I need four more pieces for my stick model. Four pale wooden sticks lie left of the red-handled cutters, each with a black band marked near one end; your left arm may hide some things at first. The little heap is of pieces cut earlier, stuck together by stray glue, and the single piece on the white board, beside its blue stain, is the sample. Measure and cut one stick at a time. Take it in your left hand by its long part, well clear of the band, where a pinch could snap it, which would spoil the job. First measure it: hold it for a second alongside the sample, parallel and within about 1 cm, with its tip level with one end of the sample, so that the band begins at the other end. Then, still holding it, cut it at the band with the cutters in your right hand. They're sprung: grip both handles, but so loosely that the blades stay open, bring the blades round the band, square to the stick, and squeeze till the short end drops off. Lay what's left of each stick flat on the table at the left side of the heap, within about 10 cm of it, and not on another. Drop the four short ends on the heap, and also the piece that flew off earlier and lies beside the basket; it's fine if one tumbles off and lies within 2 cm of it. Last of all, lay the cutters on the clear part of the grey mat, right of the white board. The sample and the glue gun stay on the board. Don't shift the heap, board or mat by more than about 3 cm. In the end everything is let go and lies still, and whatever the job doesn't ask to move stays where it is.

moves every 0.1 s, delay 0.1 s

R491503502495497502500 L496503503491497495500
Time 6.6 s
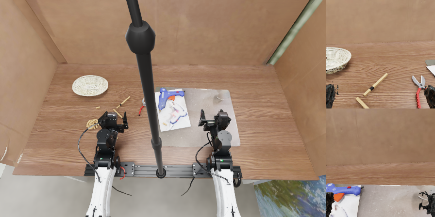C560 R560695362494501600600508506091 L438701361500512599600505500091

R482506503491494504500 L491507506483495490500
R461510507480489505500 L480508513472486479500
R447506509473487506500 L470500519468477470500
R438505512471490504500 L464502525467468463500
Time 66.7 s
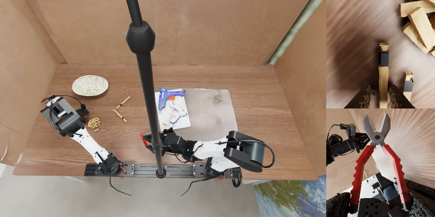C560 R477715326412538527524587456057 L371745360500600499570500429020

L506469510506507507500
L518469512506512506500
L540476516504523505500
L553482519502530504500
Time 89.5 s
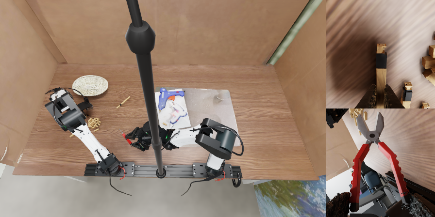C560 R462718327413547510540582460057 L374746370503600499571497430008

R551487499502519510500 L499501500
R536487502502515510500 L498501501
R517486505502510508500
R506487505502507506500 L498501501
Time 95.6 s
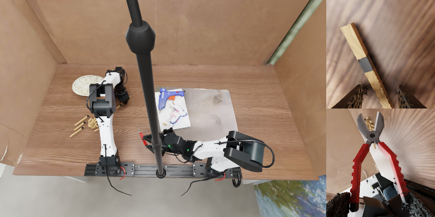C560 R477715326412538527524587456057 L434747404500600497451502587035

L502502501
L502502502
L502502502
L501502501
L500502500
hold
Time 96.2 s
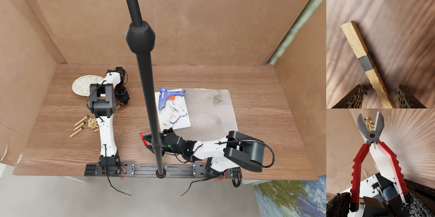C560 R476715326412538527524587456057 L434747404500600497451502587035

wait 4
L500502500499501500466
L500502500499501500466
L500502498499500500489
L500501497499500500494
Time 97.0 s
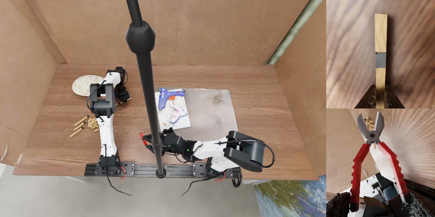C560 R476715326412538527524587456057 L434747405500600498451502587008

L500501497499500500494
L500501497499500500494
L500501497
L500501497
L500501497
L500501497
L500501497
L500501497
L500501497
L500501497
L500497499
L500493500501500500494
L501483504504505500494
L502474506507509501494
L507466504508527502494
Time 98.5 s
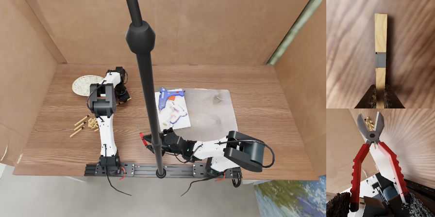C560 R476715326412538527524587456057 L434747405500600498454502589008

L512459501509543502494
L515455499510560504494
L517456497510570505494
L518464495509577507494
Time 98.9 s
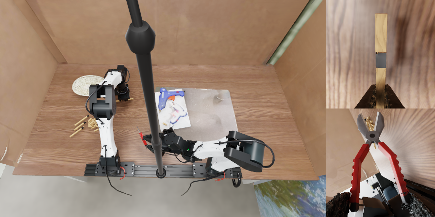C560 R476715326412538527524587456057 L439739403500600503500497600008

L520469494508580507494
L522477491506582508494
L523482491505583508494
L524484490504584508494
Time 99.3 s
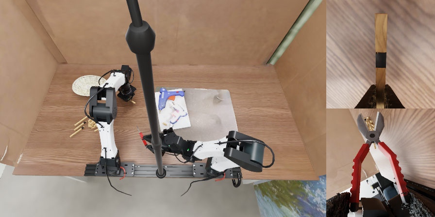C560 R476715326412538527524587456057 L447736400500600505572496570008

L524485491505584508494
L525485491505584507494
L525484491506584507494
L524484492506584506494
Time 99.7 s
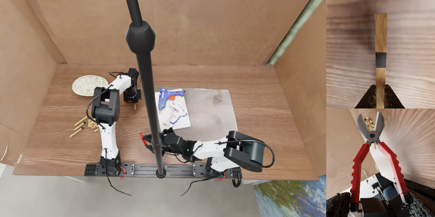C560 R476715326412538527524587456057 L456738395500600504600500494008

L524484492506584506494
L524485493506585506494
L525485492507585506494
L525486492507585505494
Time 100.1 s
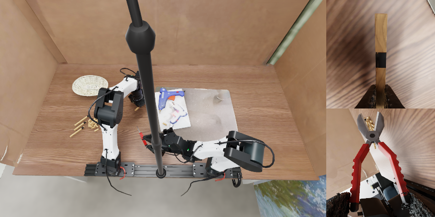C560 R476715326412538527524587456057 L465739391501600503562502422008

L524486491507584505494
L527488489506575504494
L531490486505566503494
L537494482503550502494
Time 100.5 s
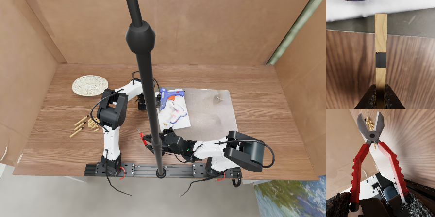C560 R476715326412538527524587456057 L474740385501600502490502401008

L540497479501537501494
L536500479500525501494
L530504479499517501494
L517507482498511501494
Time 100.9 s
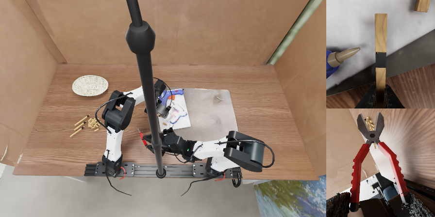C560 R476715326412538527524587456057 L487741377501600501457501410008

L508509484497507502494
L502507490498504502494
L501504493499503501494
L500501496
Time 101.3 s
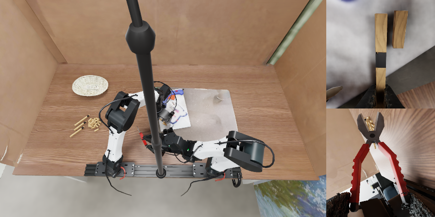C560 R476715326412538527524587456057 L489744373498600498452497412008

L499499498
L499498500
L499498500
L499498500
L499498500
L499498500
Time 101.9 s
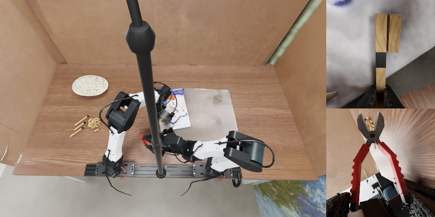C560 R476715326412538527524587456057 L489745372498600498451497413008

L499498500
L499497500
L499498500
L499498500
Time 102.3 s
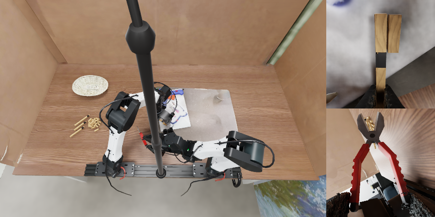C560 R476715326412538527524587456057 L489745372498600498451497413008

L500498500
L500498500
L500498500
L500498500
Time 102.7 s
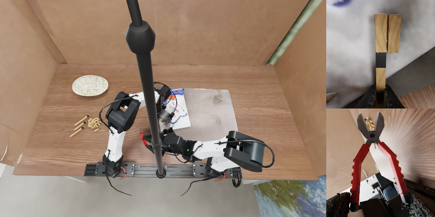C560 R476715326412538527524587456057 L489745372498600498451497413008

L500498500
L500498501
L500498501
L500498501
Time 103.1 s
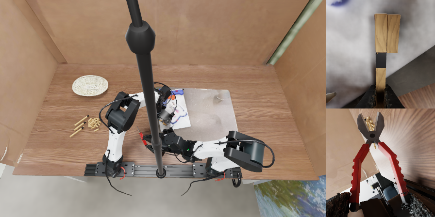C560 R476715326412538527524587456057 L489745372498600498451497413008

L501494502
L502490504502499498494
L501480509505498496494
L499470512507497495494
L483467518506492496494
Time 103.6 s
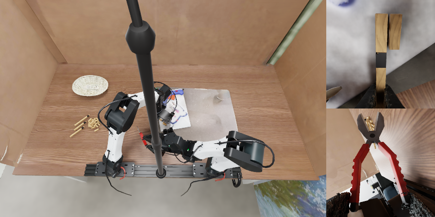C560 R476715326412538527524587456057 L490741373501600502451502413007

L464468523504486497494
L443476524500479499494
L435479522497476499494
L431485515495475499494
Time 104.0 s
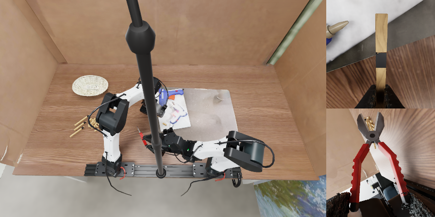C560 R476715326412538527524587456057 L472734378499600499468499405007

L431488511494474499494
L432490500493473498494
L434491492492473497494
L435492483491471496494
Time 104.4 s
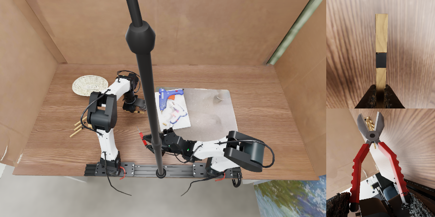C560 R476715326412538527524587456057 L446732377498599487497487401007

L436493477490470496494
R491500502500498498500 L436495474490468495494
R481501504499496496500 L437496472490467495494
R459501509498490492500 L436498472491466494494
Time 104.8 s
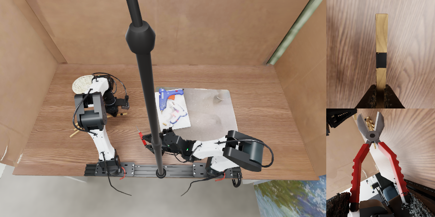C560 R473715326412540526526586457057 L422730367507596474530473408007

R442502511497485490500 L435500474492465493494
R430500514496481491500 L434503476493465493494
R426499512495478493500 L434505476494465492494
R425500511494475496500 L441508479495469493494
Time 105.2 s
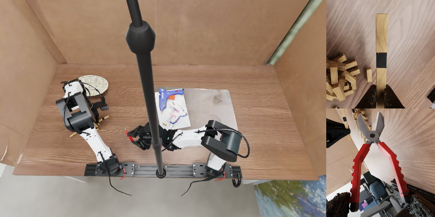C560 R451716333415552510544579457057 L399729355523593470560462429007

R425499510494474498500 L447512483496473493494
R429500509495475501500 L462519489497480494494
R433499508495476504500 L472524494497485494494
R446502508497482506500 L483522499498490494494
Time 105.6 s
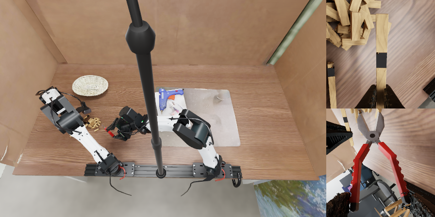C560 R424717338417554487555576464057 L384733349534590472572456447007

R458505509498488506500 L489518502499492495494
R475507506499493504500 L494511503500494497494
R484507505499496502500 L496506504500495498494
R494506504498497500500 L497505505500495498494
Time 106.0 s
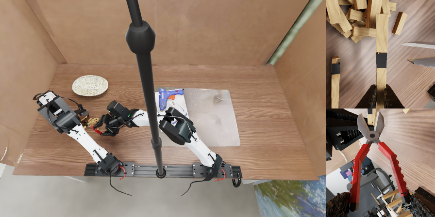C560 R412717341415548479553579470057 L382736348537588471573453450007

R499505503 L497505505500495498494
R502505502 L498505504500496498494
R503506503 L498506504500496497494
R503507503 L499505503500496498494
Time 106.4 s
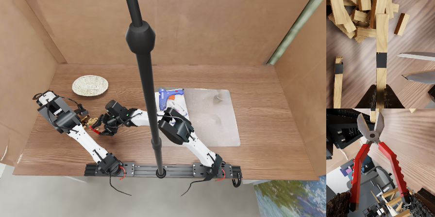C560 R411717341415548478552580470057 L381737349538588472573453451007

R503508503 L499503502500497499494
R503507503
R502504501
hold
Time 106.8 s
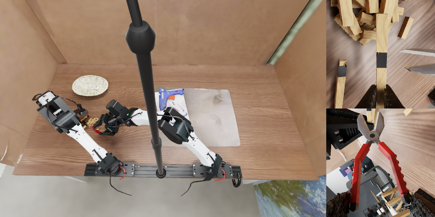C560 R412719342416549477554578469057 L381738350540588473574452453007

hold
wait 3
R499501501
R497502502
R494504505501501501500
